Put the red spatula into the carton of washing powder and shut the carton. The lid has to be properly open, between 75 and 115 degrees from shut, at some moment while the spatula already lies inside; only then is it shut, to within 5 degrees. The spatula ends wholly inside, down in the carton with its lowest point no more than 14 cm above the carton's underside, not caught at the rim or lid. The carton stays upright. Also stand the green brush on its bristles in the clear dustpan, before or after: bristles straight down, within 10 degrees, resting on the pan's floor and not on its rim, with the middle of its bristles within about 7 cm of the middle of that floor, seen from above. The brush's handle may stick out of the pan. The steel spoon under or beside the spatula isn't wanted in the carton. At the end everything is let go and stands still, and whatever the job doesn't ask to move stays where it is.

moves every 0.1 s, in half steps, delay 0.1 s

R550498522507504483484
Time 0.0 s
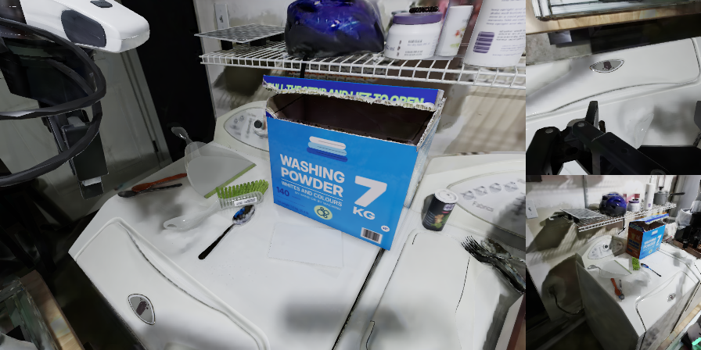C534 R437545319473596502433480572086e352473258

R600496542513506466484
R642494558519510453471
R659494562519510447482
R666494562517512445469
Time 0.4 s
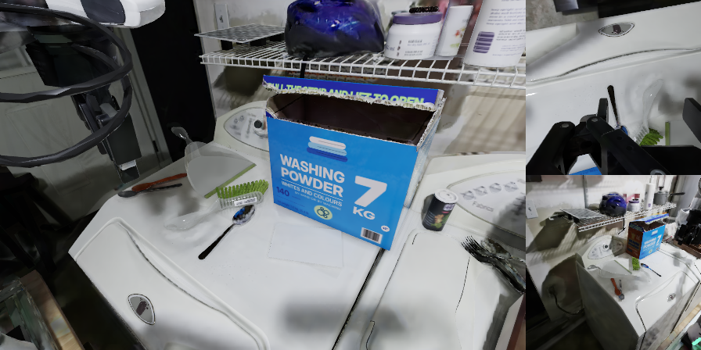C534 R451543326490599511432485572066e353472259

R668496561517512445477
R668496561519512445470
R668496561519512445481
R668498559519512447468
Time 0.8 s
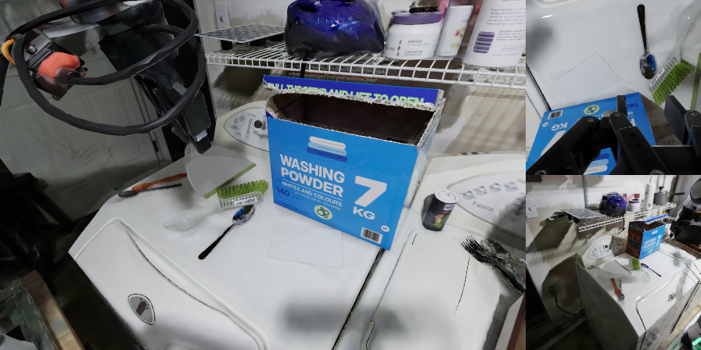C534 R476541337520595522434497575035e358469263

R667498558519514447476
R657500555515512452479
R647500555514510458489
R632500549509508467494
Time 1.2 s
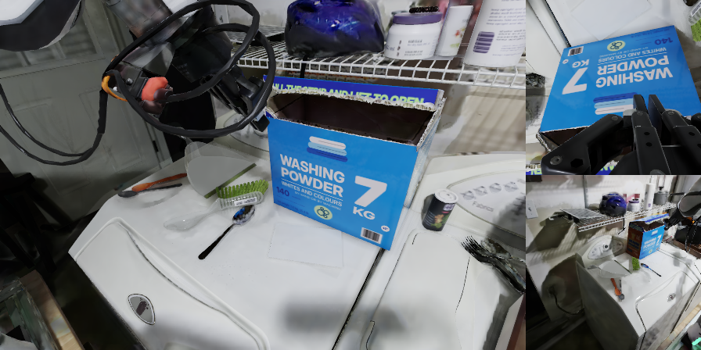C534 R499540346546583530438506579004e367465271

R624496546507508473500
R592492534505506483500
R563492521503504490500
R539490511
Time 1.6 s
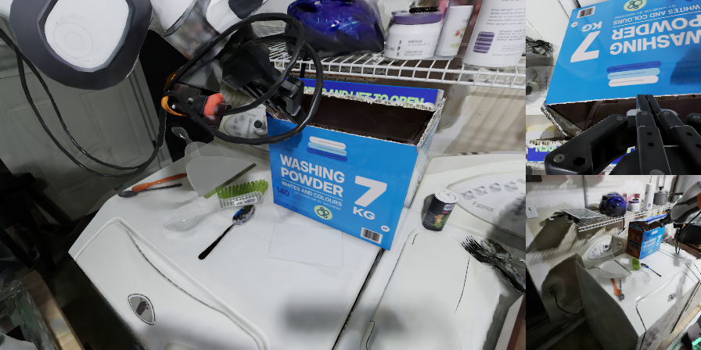C534 R513541352557576532442511580000e377464280

R524488504
R516486502
R514490504
R511492505
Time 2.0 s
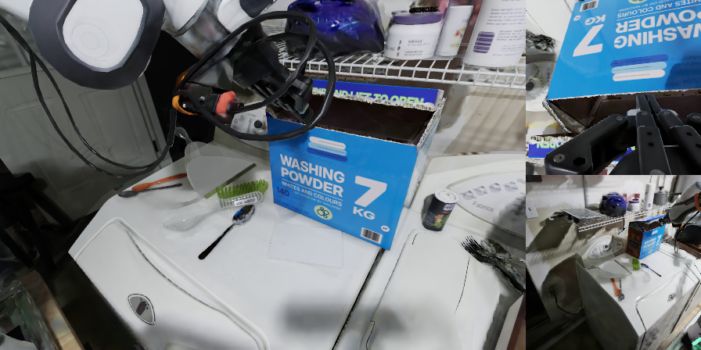C534 R515540352558575531442511581000e380463281

R509498505
R505500504
R504502501
hold
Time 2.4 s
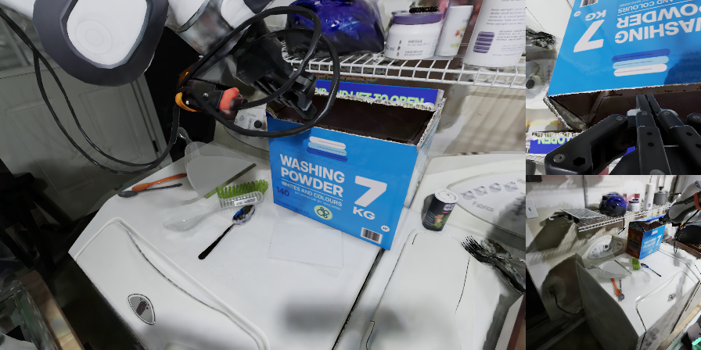C534 R516540353559574532442511581000e380463282

hold
hold
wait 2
R509508527
R522518556
